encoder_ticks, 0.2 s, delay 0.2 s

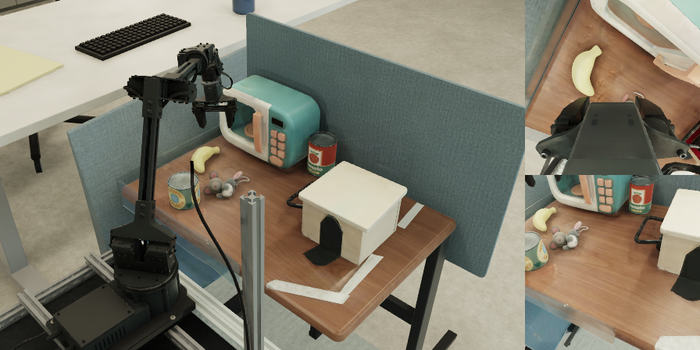R joints 34 31 -22 -3 80 -2, 349 225 119, 4 -9 -99, 59 -80 10, 55. Camera -337 -606 734, 58 58 -58, 71 -71 0
2438,2401,1797,2011,2964,2028,55

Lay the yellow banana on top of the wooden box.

2473,2444,1809,2064,2907,2138,56
